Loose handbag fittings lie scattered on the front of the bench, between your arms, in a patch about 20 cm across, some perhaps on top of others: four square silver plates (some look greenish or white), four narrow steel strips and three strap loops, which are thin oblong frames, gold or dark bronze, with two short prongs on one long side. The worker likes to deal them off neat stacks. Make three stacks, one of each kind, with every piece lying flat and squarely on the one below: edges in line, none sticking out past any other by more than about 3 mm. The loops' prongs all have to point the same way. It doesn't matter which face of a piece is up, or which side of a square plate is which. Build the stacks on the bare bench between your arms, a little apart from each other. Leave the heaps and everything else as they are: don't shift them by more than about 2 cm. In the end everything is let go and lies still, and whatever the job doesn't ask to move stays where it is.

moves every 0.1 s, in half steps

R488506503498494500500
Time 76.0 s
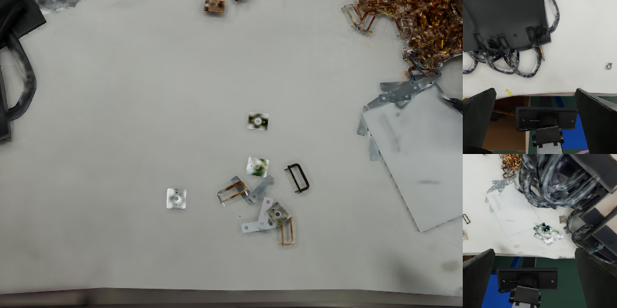C570 R574599320499588548600500501087 L421603321501589546600498502087

R476510503496488500500
R448522507490474498500
R424532510486462499500
R398548509480448495500
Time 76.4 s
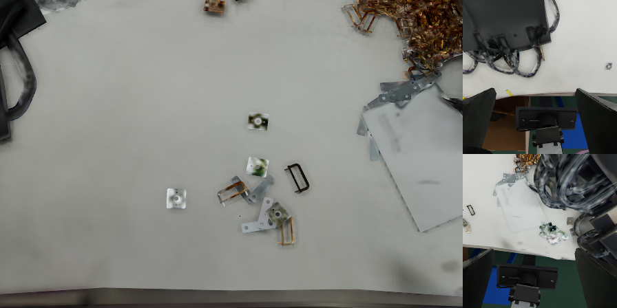C570 R565602322492590543599501516087 L421603321501589546600498502087

R384558508478438493500
R368570508475428489500
R360578509473424487500
R354590509475418483500
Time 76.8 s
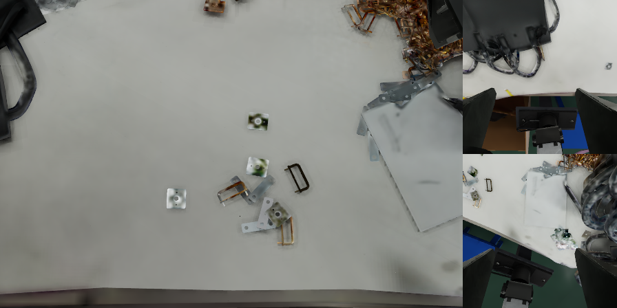C570 R541614323483596523585502553087 L421603321501589546600498502087

R354600511477416479500
R362610511481416477460
R368618510483416477460
R388626509487420477466
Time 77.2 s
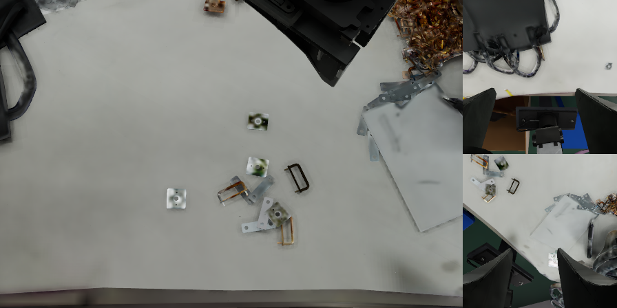C570 R520632322488599502558505582048 L421603321501589546600498502087

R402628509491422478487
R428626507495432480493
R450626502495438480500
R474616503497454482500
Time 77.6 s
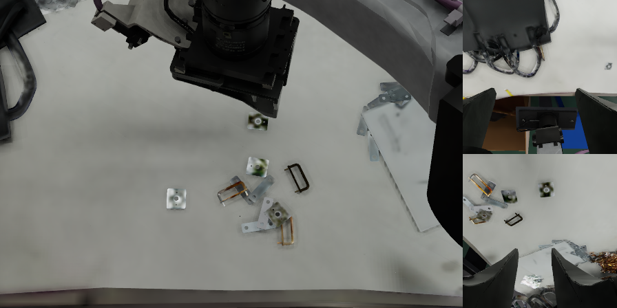C570 R505654323499600494525506597036 L421603321501589546600498502087

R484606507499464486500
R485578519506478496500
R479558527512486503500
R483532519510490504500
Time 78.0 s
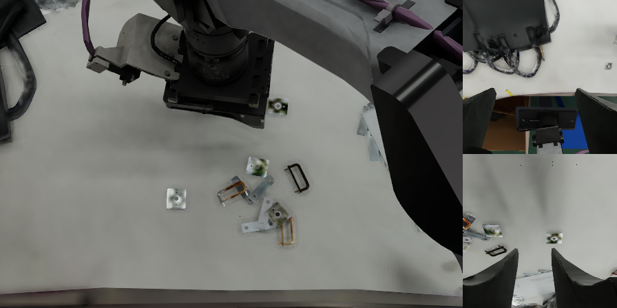C570 R501668326501600497513503599036 L421603321501589546600498502087

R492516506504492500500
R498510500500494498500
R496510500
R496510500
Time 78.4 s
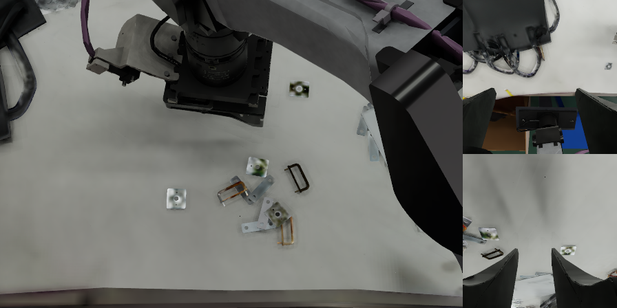C570 R501669327501600498511501599036 L421603321501589546600498502087

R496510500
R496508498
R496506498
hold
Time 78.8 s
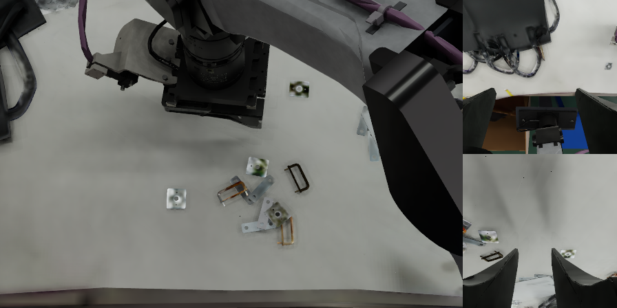C570 R501670326501600498510502600036 L421603321501589546600498502087

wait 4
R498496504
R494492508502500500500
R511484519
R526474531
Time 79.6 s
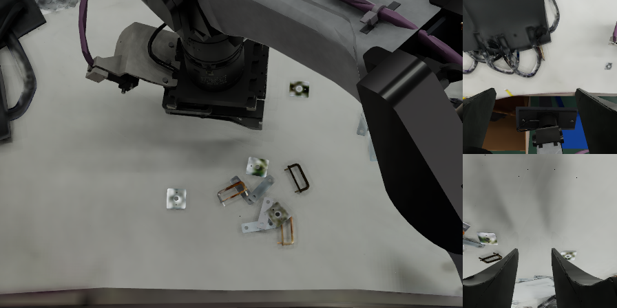C570 R501671326502600498509502600036 L421603321501589546600498502087

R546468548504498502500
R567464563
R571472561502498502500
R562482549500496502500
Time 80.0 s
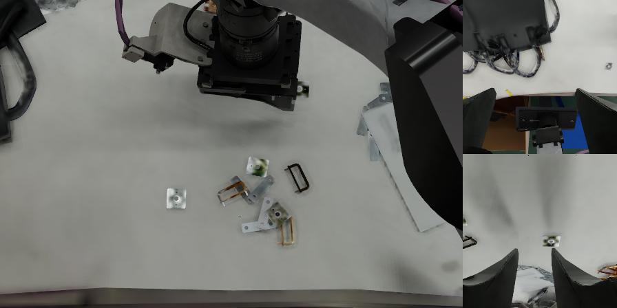C570 R511671333504600496508503600036 L421603321501589546600498502087

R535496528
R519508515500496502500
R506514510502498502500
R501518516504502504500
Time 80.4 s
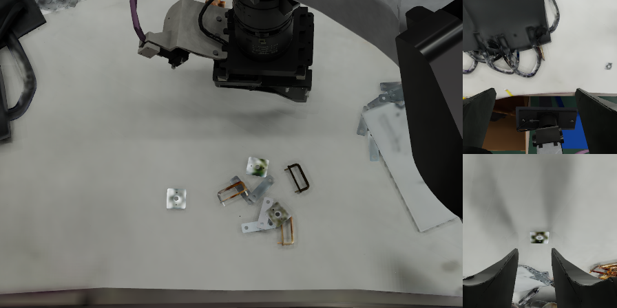C570 R513672335504600498505502600036 L421603321501589546600498502087

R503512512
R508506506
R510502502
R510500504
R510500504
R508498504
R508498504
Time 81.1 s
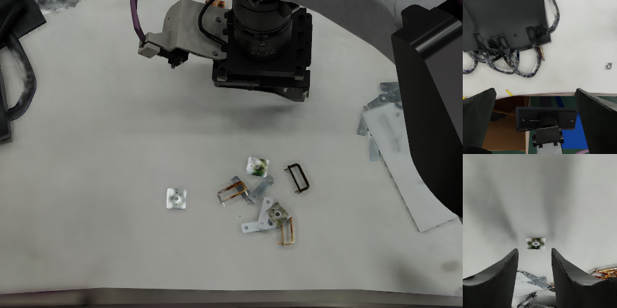C570 R513674336503600498506502600036 L421603321501589546600498502087

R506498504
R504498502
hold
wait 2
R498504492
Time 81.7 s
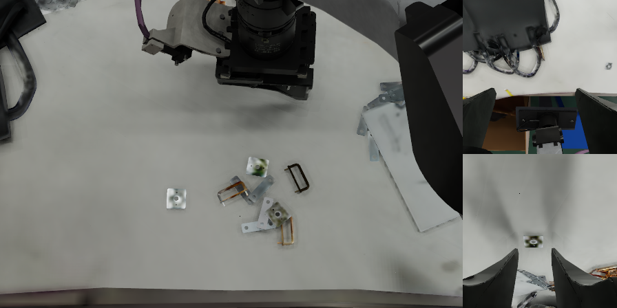C570 R514674336503600498507502600036 L421603321501589546600498502087

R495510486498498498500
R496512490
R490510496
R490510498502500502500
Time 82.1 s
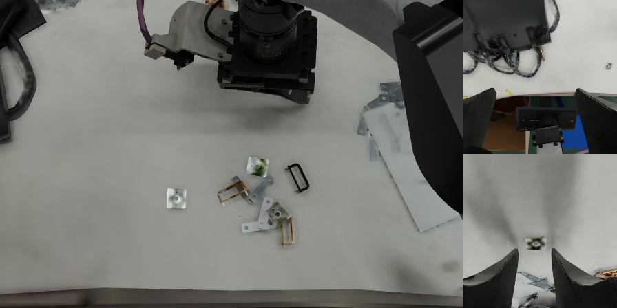C570 R514675336504600498507502600036 L421603321501589546600498502087

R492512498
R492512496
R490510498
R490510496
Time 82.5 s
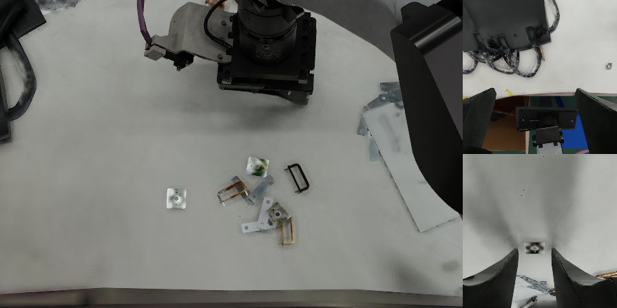C570 R514676336503600498507502600036 L421603321501589546600498502087

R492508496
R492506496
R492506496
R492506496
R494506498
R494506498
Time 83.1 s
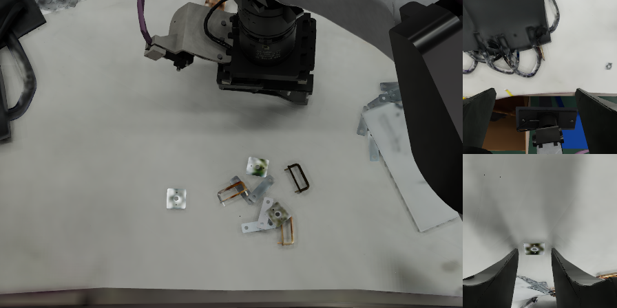C570 R514676336503600498507502600036 L421603321501589546600498502087

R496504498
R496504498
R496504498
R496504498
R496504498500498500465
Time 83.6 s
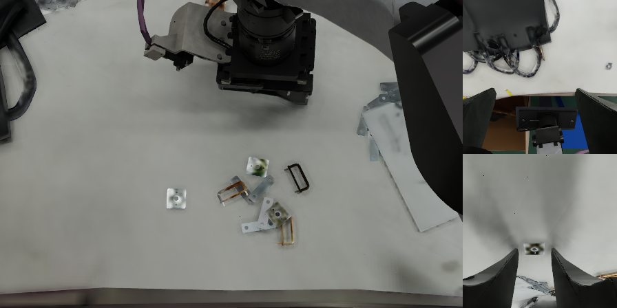C570 R514676337503600499507500600028 L421603321501589546600498502087

R496504498500498502465
R498504490496498502482
R498504490496498502482
R498504490496498502482
R500490498498500504490
R500478506500502506490
R498462508502502508490
R494444510504500508490
R478430499504512510490
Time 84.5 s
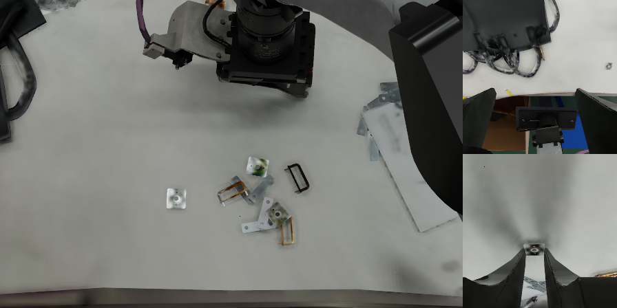C570 R514676336503600499507501600020 L421603321501589546600498502087

R466418494508524510490
R447422471508556510490
R429426447508580510490
R410436428508608510490
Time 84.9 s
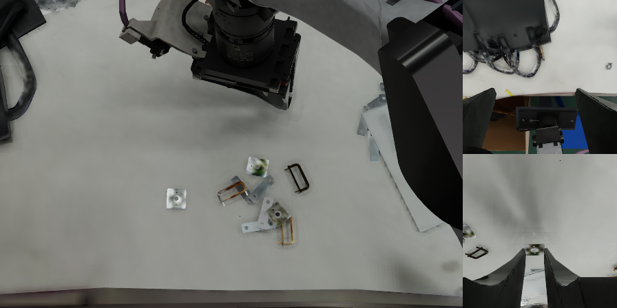C570 R507671329504600496531502595020 L421603321501589546600498502087

R402442419508628510490
R396444413508642510490
R396446411506648510490
R402446421508642510490
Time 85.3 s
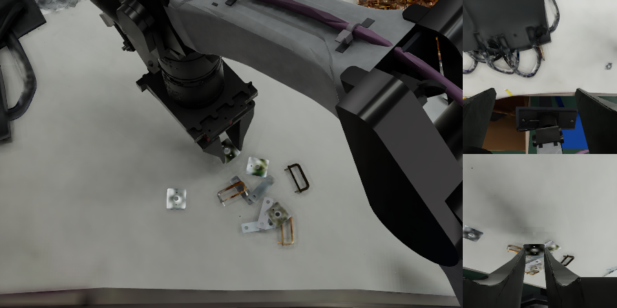C570 R492671314504600496581500559020 L421603321501589546600498502087

R408446428508636510490
R431454445508610508490
R454462458506588506490
R481480479504556502490
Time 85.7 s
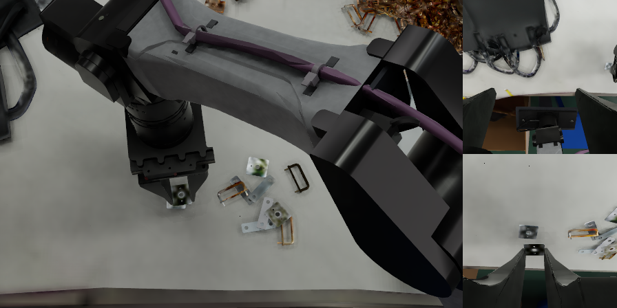C570 R482671302504600494599497513020 L421603321501589546600498502087

R494492494504534502490
R492498508508518506490
R491502512508510508490
R494494510506506506490
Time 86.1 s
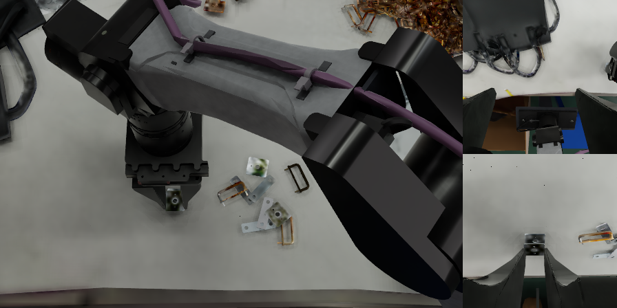C570 R480674302502600495600498503020 L421603321501589546600498502087

R498486508506504504490
R500484506
R502484506
R502482506
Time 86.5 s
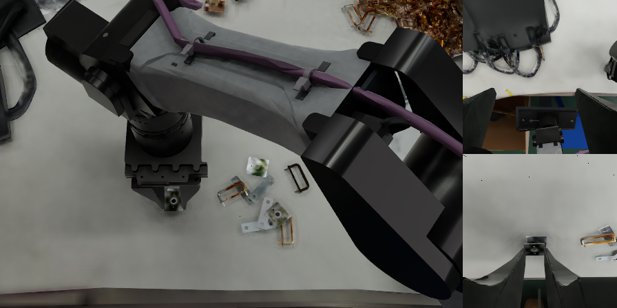C570 R480675302501600496600499502020 L421603321501589546600498502087

R502482506
R500482508
R500482506
R500482508
R500482508
R500484506
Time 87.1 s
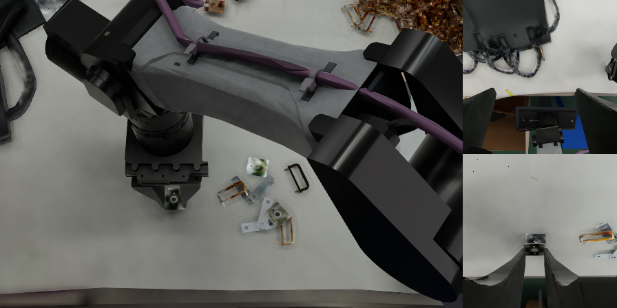C570 R480674303501600497600499501020 L421603321501589546600498502087

R500490504
hold
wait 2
R506504502498502498490
R512508501498504498490
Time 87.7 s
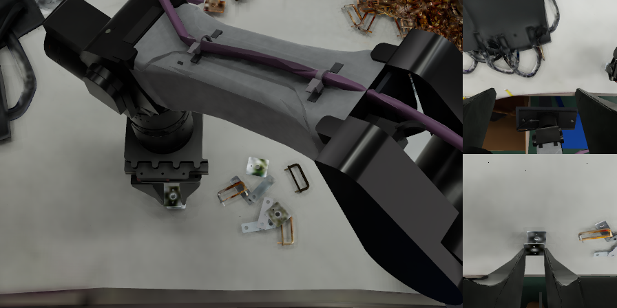C570 R480673303500600498600500501020 L421603321501589546600498502087

R510512502
R506514502
R498512506
R496512508500502502490
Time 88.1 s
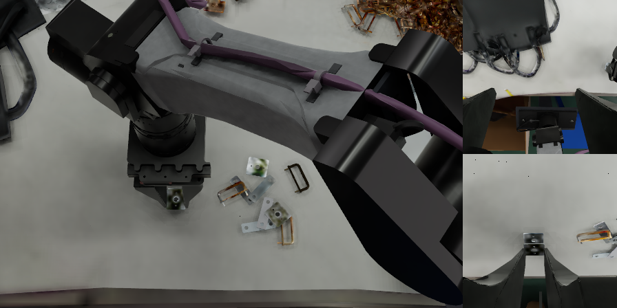C570 R481674302501600497600499501020 L421603321501589546600498502087

R498510506
R502510504
R502510504
R502510504
R502510504
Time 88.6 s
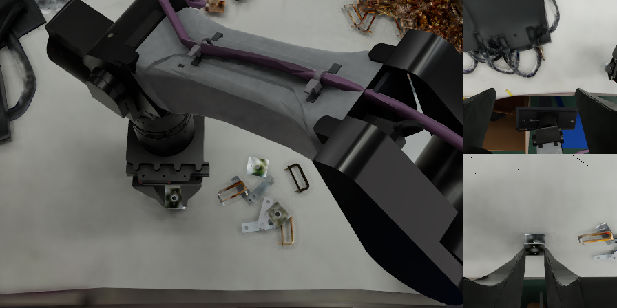C570 R480674303500600498600500501020 L421603321501589546600498502087

R502510504
R504510502
R504510500
R502510498
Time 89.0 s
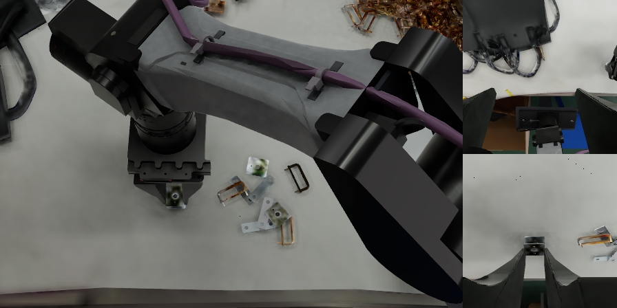C570 R480674303500600498600500500020 L421603321501589546600498502087

R500508498
R500508498
R500506498
R500506498
R500506498
hold
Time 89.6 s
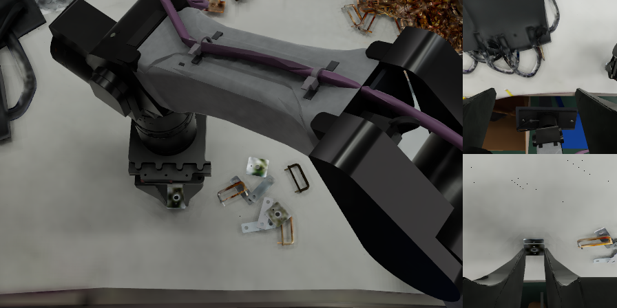C570 R481675303501600498600499500020 L421603321501589546600498502087

hold
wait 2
R500500500500500500516
R500500500500500500516
R500500500500500500514
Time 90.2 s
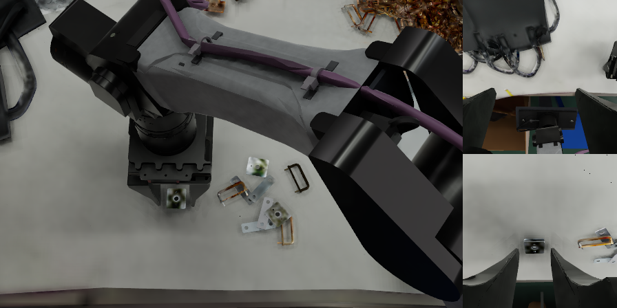C570 R481675303500600498600500500035 L421603321501589546600498502087

hold
R498490502502500502500
R494480506504500504500
R490466508504500506500
R486452511504500508500
R515436519504504506500
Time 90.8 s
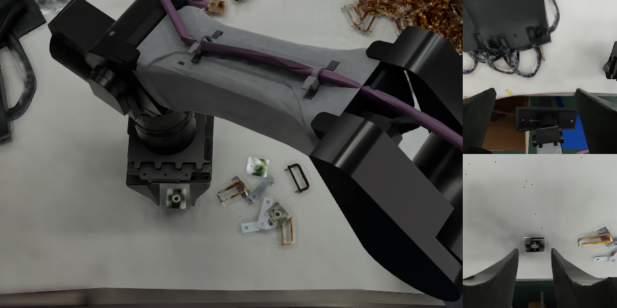C570 R481674303501600497600499500035 L421603321501589546600498502087

R543426528504510506500
R586424546506516506500
R617426554508520506500
R612452547506518504500
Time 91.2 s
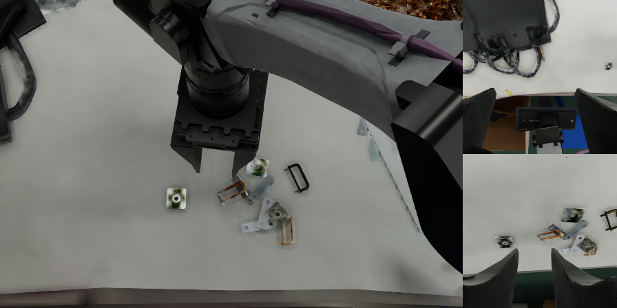C570 R492668310500600497599500489035 L421603321501589546600498502087

R594478536504512502500
R553506513
R522520503502494500500
R502518502504492502500
